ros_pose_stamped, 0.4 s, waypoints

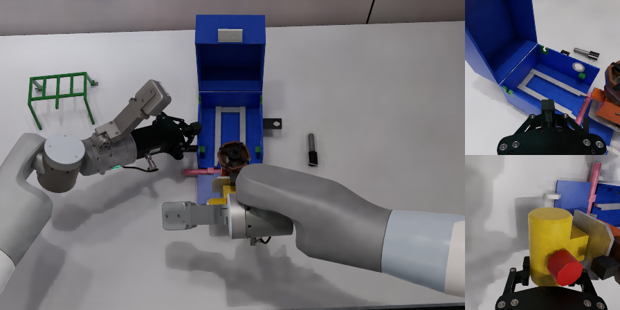R 493 -89 69, 39 0 -92, 92 -3 39, 44. L 643 -3 95, 41 -81 -42, -89 -46 0, 0. Camera 114 -25 1039, 45 -4 -89, -9 -100 0
right_pose: {position: {x: 0.4926, y: -0.0887, z: 0.0689}, orientation: {x: 0.704, y: 0.681, z: 0.143, w: 0.141}}
right_gripper: {position: 0.0439}
left_pose: {position: {x: 0.6435, y: -0.0033, z: 0.0952}, orientation: {x: 0.720, y: -0.440, z: 0.458, w: 0.280}}
left_gripper: {position: 0.0000}

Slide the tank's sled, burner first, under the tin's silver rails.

right_pose: {position: {x: 0.4922, y: -0.0786, z: 0.0602}, orientation: {x: 0.726, y: 0.658, z: 0.137, w: 0.144}}
right_gripper: {position: 0.0000}
left_pose: {position: {x: 0.6433, y: -0.0036, z: 0.0952}, orientation: {x: 0.720, y: -0.440, z: 0.458, w: 0.280}}
